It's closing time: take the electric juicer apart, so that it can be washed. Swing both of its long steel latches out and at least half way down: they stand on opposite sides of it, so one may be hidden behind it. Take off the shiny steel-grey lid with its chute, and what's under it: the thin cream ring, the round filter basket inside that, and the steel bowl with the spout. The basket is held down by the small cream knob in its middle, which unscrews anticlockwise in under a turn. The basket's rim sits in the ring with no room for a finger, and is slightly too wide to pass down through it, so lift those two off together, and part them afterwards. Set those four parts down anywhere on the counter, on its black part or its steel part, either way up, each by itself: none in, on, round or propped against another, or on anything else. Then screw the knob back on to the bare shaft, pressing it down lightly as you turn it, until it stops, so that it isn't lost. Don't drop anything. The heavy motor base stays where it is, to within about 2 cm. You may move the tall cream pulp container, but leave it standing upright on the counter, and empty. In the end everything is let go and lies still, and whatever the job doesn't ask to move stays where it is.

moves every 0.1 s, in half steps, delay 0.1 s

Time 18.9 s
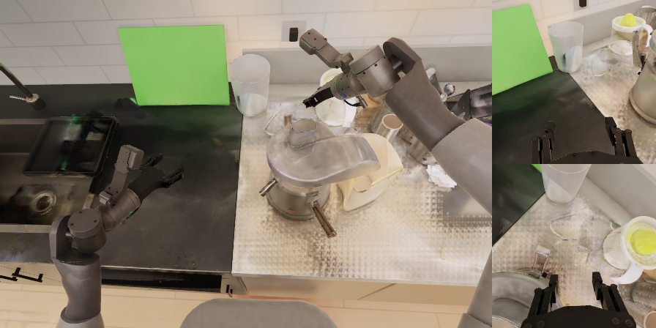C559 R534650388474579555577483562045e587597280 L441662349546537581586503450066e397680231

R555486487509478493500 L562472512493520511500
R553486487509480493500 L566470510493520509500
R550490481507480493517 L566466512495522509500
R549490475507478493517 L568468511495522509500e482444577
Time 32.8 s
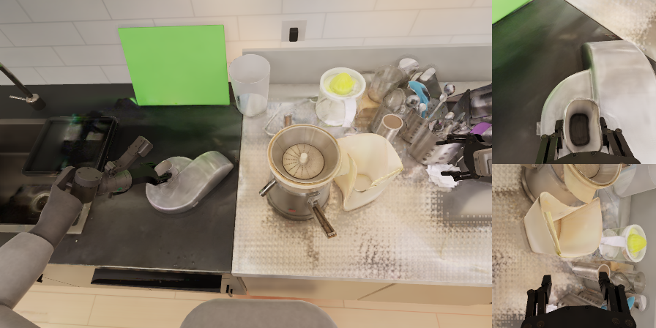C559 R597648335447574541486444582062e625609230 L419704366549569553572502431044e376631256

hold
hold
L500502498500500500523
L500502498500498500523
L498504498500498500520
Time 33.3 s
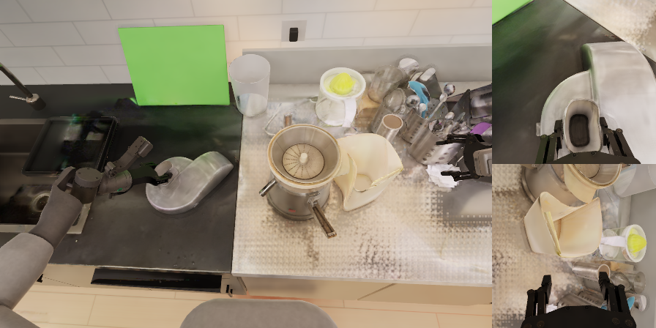C559 R597648335447574541486444582062e625609230 L419704366549568554573502431054e376631256

L495508495
L496508497
L498506498
L500504498
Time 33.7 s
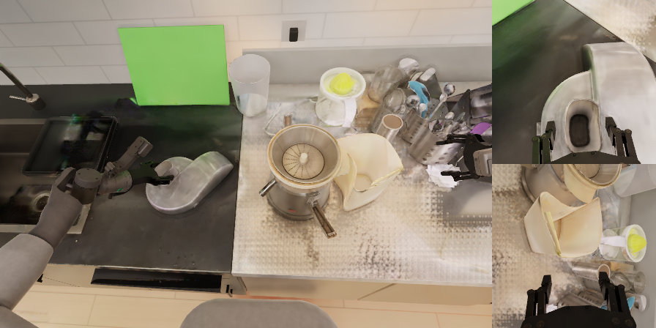C559 R597648335447574541486444582062e625609230 L419704366549568554573502432066e375631255

L498464498
L496424501
L503398508502504500500
L513402504502508500500
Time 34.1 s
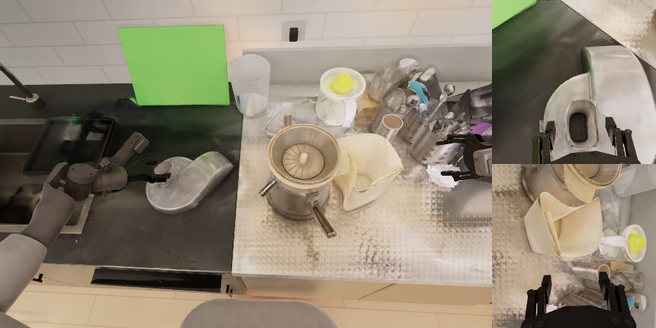C559 R597648335447574541486444582062e625609230 L418696365549570553573501431066e375629254

L534416502502514500474
L552424499504520499474
L568444497502526500483
L570456497502528500500
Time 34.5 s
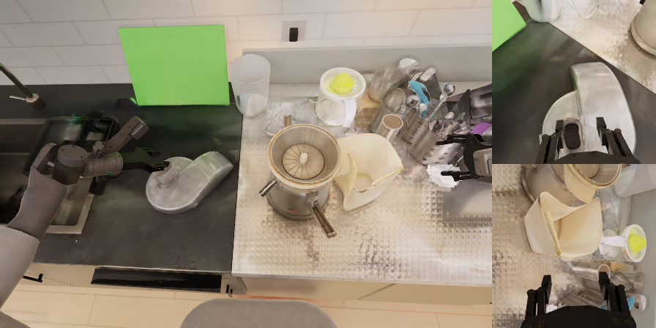C559 R597648335447574541486444582062e625609230 L426681364554570547564501423041e375626255

L566466499500524500500
L564466498500524500500e519506534
L568466495500526500500e521508538
L568470495502524498500
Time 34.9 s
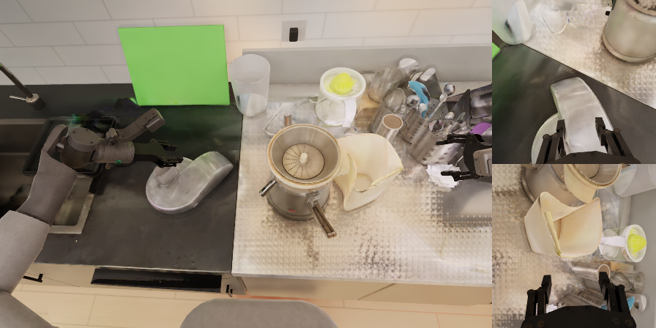C559 R597648335447574541486444582062e625609230 L439675363562570535549501413040e379626262

L566472495500524500500
L566466497500526500500
L568466497502526500500
L566468497502526500500
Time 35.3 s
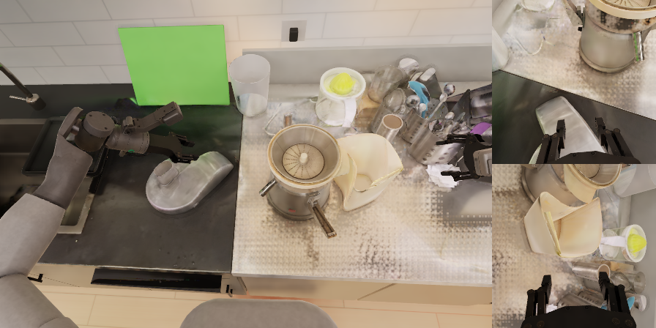C559 R597648335447574541486444582062e625609230 L451670361567570524534500406040e383626269

L568468495500526500500
L566468497500524500500
L566472495500522500500
L568476495502522500500
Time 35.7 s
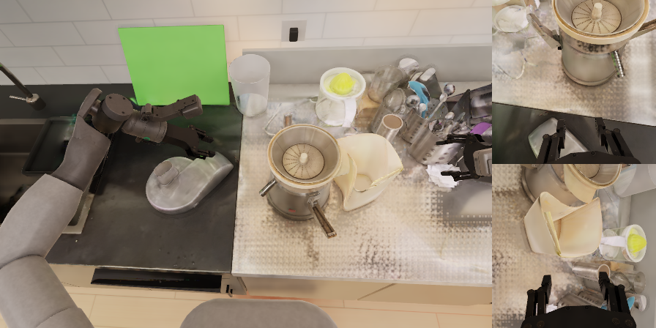C559 R597648335447574541486444582062e625609230 L466664360570570510515500401040e391623279

L568478495502520500500
L568482495500516502500
L572486495500514502500e542476531
L572488495500512500500e542476527
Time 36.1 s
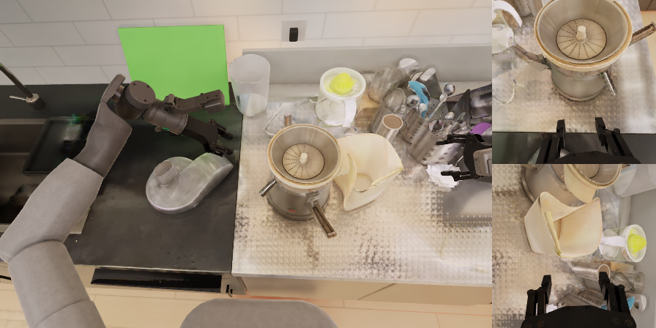C559 R597648335447574541486444582062e625609230 L480661358571571501502500400040e400621285

L568492497502508500500
L572494497502506500500
L576496492500506500500
L576498492
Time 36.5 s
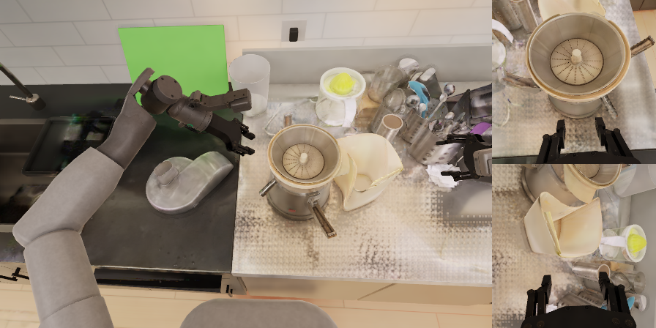C559 R597648335447574541486444582062e625609230 L494660357570571497496500400040e407618290

L576500494
L572504493
L550502494
L538502497e521488507
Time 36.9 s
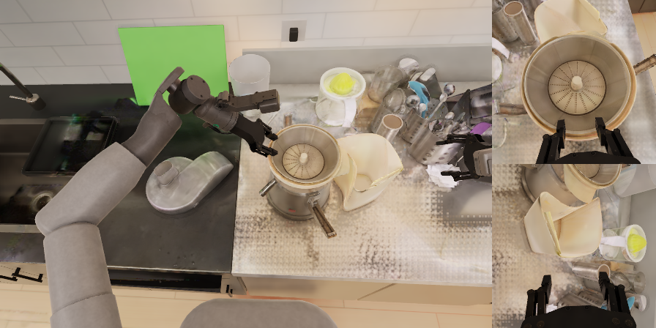C559 R597648335447574541486444582062e625609230 L508661356570571496495500400040e415618294

L536502499e521488507
L534502498
L530498498
L524498499
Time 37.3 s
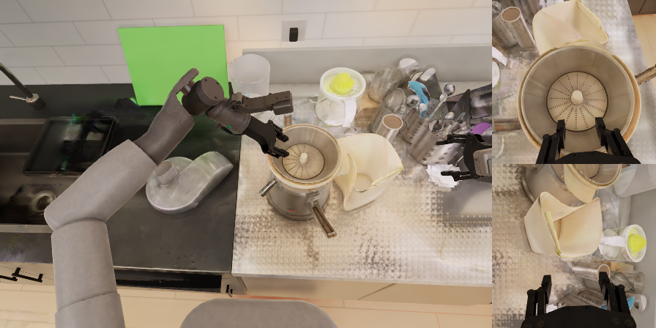C559 R597648335447574541486444582062e625609230 L515661356570571496495500400040e419617295

L520498499
L518498500
L518500498
L518500498
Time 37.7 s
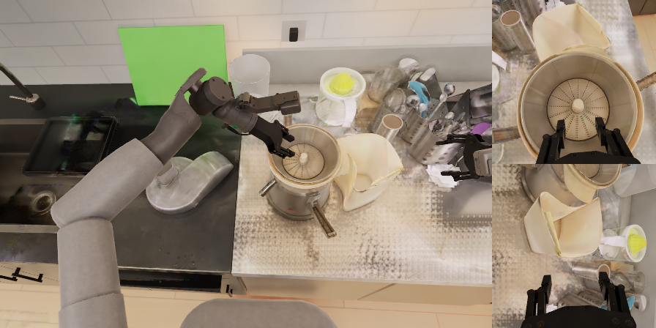C559 R597648335447574541486444582062e625609230 L518661355570571496495500400040e421617296

L518500498
L512498498
L506498499
Le502490500
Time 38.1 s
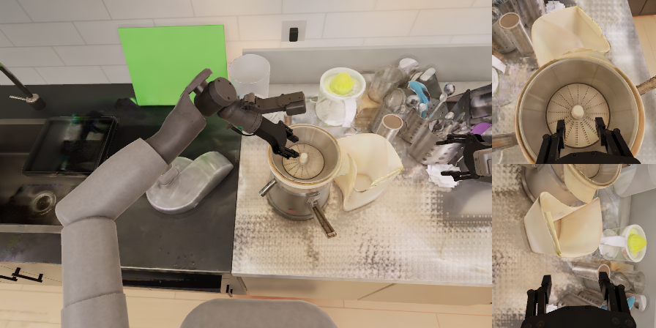C559 R597648335447574541486444582062e625609230 L521662355570571496495500400040e423617296

Le502490500
hold
hold
hold
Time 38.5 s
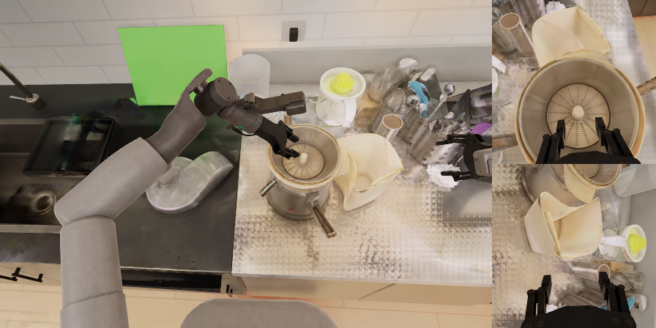C559 R597648335447574541486444582062e625609230 L521662355570571496495500400040e423617296

hold
L510514501500500500494
L518528500500500500494
L520538495
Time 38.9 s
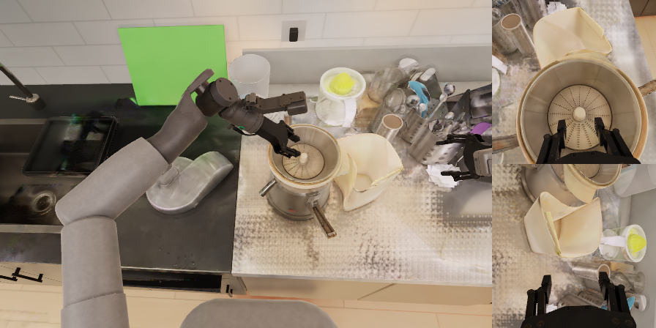C559 R597648335447574541486444582062e625609230 L522663356571571497495501400036e424617297

L516534496
L512528498
L508516499
L506514499
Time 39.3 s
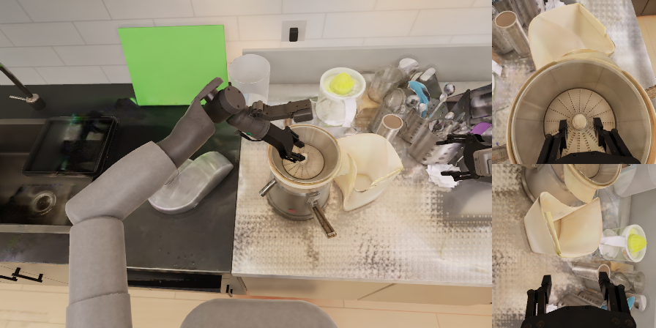C559 R597648335447574541486444582062e625609230 L525668355571571496495500400034e426620297

L506516499
L506518499
L506518499
L506518499
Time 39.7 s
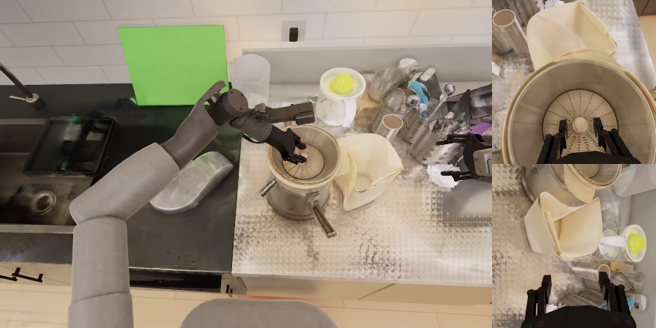C559 R597648335447574541486444582062e625609230 L527670355571571496495500400034e427621298

L506516499
L502510500500500500465
L500506498500500500465
L498504498500500500478
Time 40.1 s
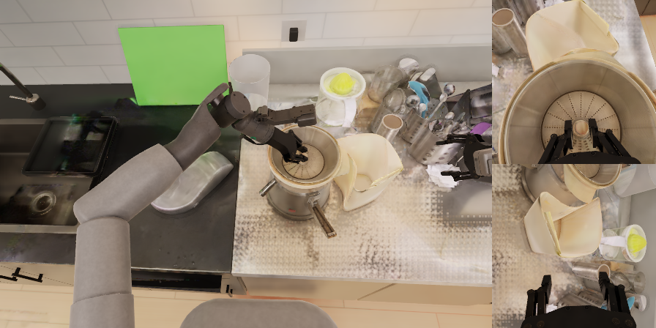C559 R597648335447574541486444582062e625609230 L528672355571571497495500400019e428622298

L498504498498500500484
L498504498498500500484
L498504498498500500484
L498504498
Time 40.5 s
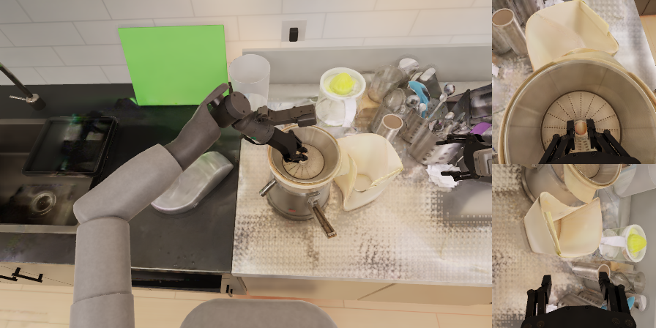C559 R597648335447574541486444582062e625609230 L528672355571571497495500400016e427622298

L498504498
L498504498
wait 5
L500500500500484502490
L501498504500470502490
L500498502502464500490
L500498502502464500490
L500498502502464500490
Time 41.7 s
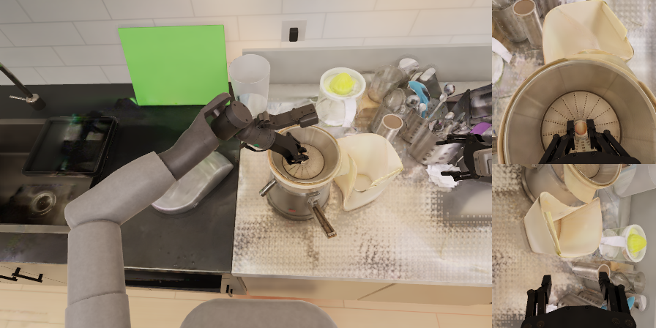C559 R597648335447574541486444582062e625609230 L528672356569571511516500401016e422625296

L500498502502464500490
L500498502502464500490
L500498502500464498490
L500498502500464498490
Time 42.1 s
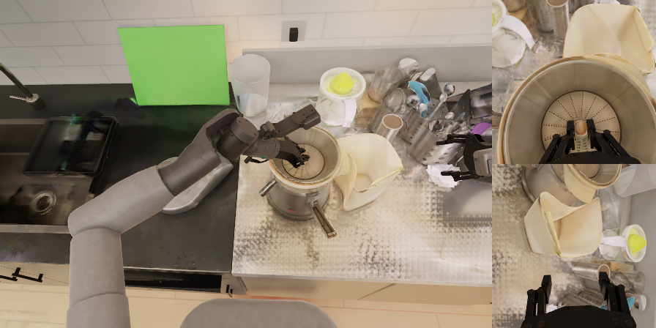C559 R597648335447574541486444582062e625609230 L528672356564571530542500409016e420633295

L500498502502464500490
L501498504502464500490
L501498504502464500490e518512502
L499498504500464500490e517494506
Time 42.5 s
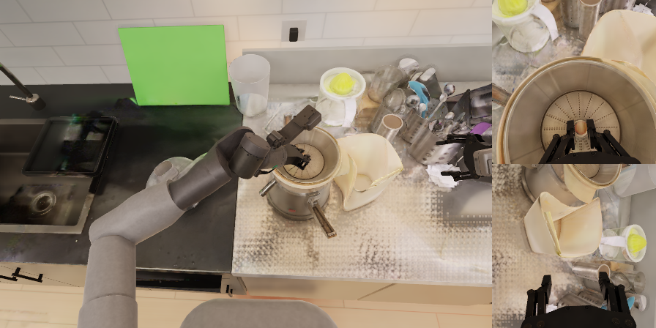C559 R597648335447574541486444582062e625609230 L527672356554571545565499424016e423643294

L499498504502464502490
L499498504502462502490
L498498502502462502490
L499498504502464500490
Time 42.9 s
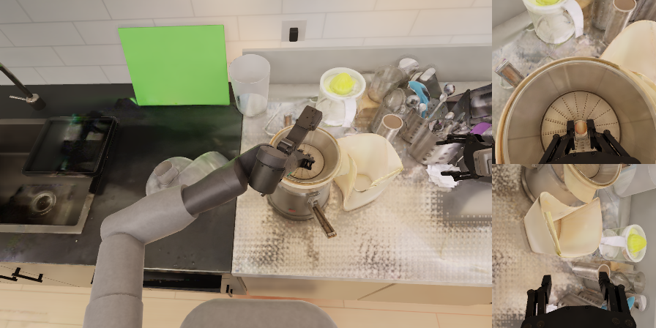C559 R597648335447574541486444582062e625609230 L527672356540571558583500444016e429643295

L499498504500464500490e536484509
L497498504500462500490e538472513
L497498504502462502490
L498496502502478502490
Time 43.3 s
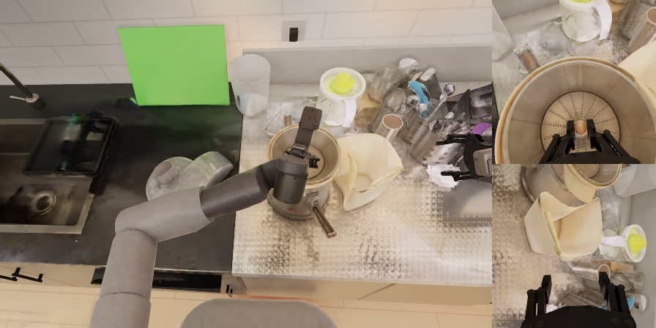C559 R597648335447574541486444582062e625609230 L527672357523571567595498469016e436641297

L499494504503496504490e501442510
L499496504e497462506
L499494504
L498496502
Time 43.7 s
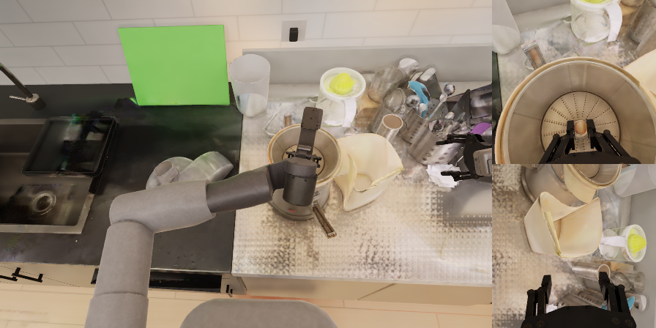C559 R597648335447574541486444582062e625609231 L527672357519571568596500474016e437632298

L498496502
L498496502
L498496502
L498496502
L498496502
L498496502
L498496502
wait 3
R483506506503486496500 L500492500
R463512513509472491500 L500484500
R454518516511466489500 L496474499e494458503
R455522514511466489500 L497468494498504500490e486448502
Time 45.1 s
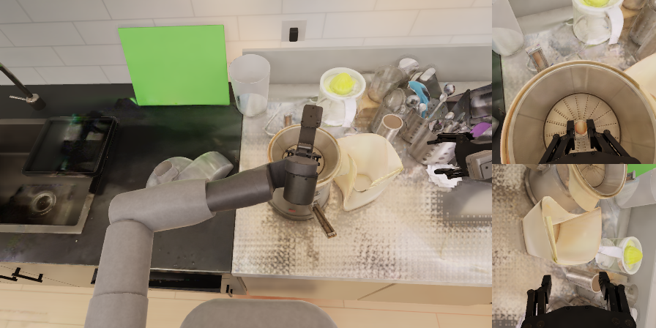C559 R593649337444574538473441576062e624607234 L526670357518571568597500475016e436630299

R455520514509466491500 L486450498502510502490
R455520514509466491500 L481444494500514500490
R456518516511466491500 L463448497500514498490
R456518516511466491500 L451456498500512498490
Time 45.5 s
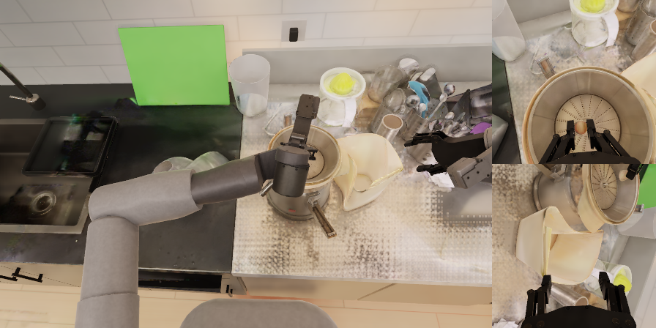C559 R584653340441575529451438562062e621604242 L522660356522571567595501468016e430622298

R460516515509470491500 L438476502500510500490e427474481
R463514513507474491500 L436486504500512500490e424478476
R469512510507478493500 L436494506500510500490
R469512510507480495500 L438498504500508500490
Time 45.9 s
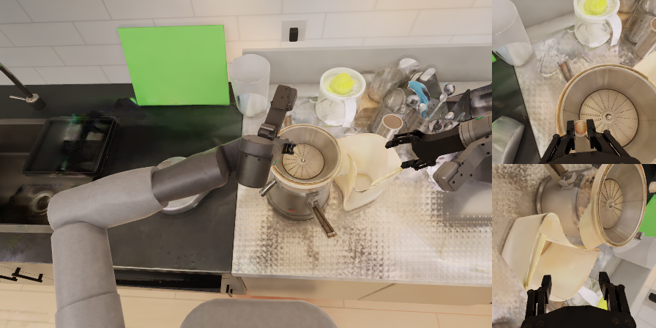C559 R576656343441578522436438546062e617602250 L509655358527571565592500461016e416618294

R465514511505480495500 L436500504500508500490
R463514511505480495500 L432502505498508498490
R461516509505482495500 L432502505498508498490
R459518509505484495500e491520525 L432502505498508500490
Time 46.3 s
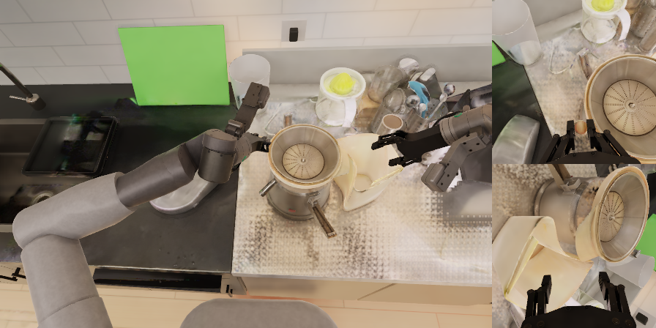C559 R569659345441579518428439533062e615603256 L496654359531570564590500457016e404619288

R459516507505484495500e491522523 L438502504498508500490
R470512504502490498500 L460504501498506500490
R474508503502492500500 L470504500498506498490e478518483
R476508505502492498500 L473504497498506498490e478518483
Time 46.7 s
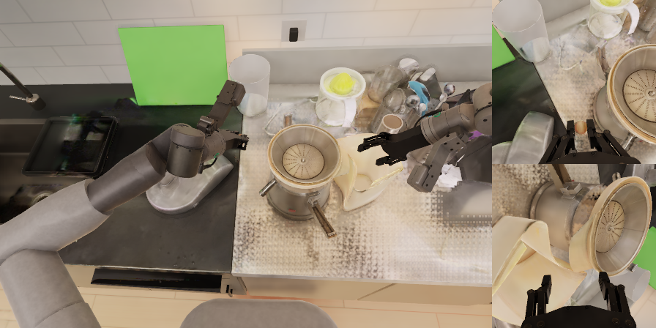C559 R563661346442580515424440525062e613605260 L484654361533571563588501453016e395620282

R476510503502492498500 L470504500
R480508503502494498500 L478504499500504500490
R486506502502494500500 L484504498
R486504502 L487506496
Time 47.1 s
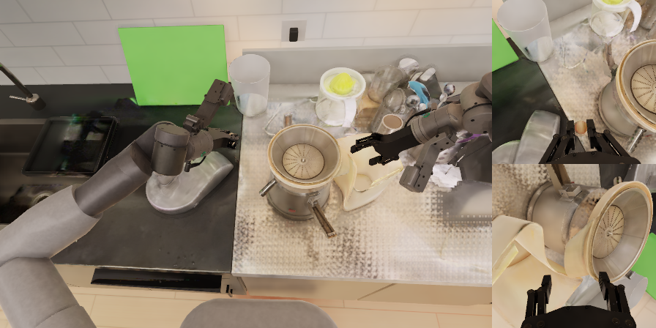C559 R559663347442581513422441521062e612606262 L479654362534570562587501451016e392622279

R490504501500496500500 L489504495498504498490
R490504501 L492504497
R490504501502496498500 L490504497
R490504501e499514504 L492506497498504500490e493488491
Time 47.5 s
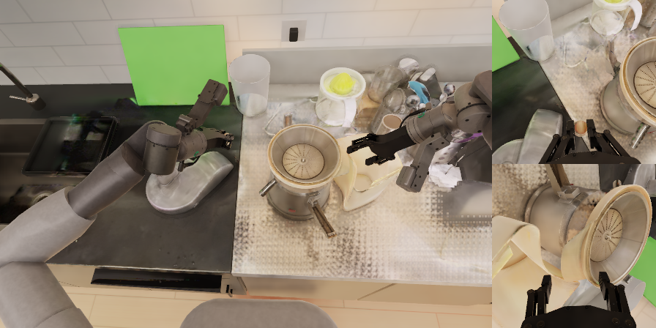C559 R558664347442581512421441519062e611606263 L476654362536570562586500450016e390622277

R490502501e499514504 L494506497e493486493
R492500501 L496502499
hold
L504502497
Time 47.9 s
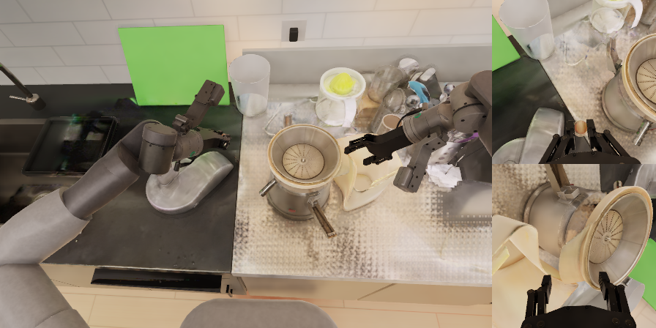C559 R556664347443581512421441518062e611608264 L474654362536571561586500449016e389620276

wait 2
R489516506500496500500
R481530513
R485526506
R488520504500498500500
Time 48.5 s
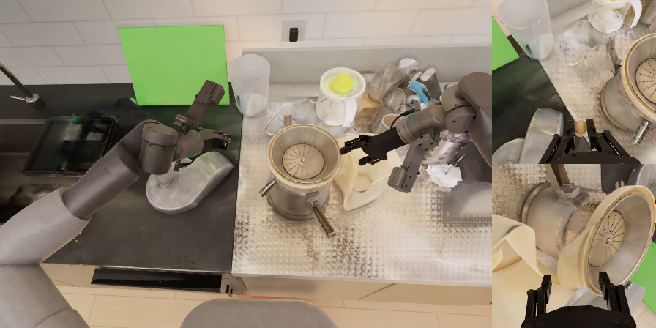C559 R554667349443581511421442516062e609610266 L475654362536571561586500448016e389620276

R487520506
R484522504
R492514503
R494510501
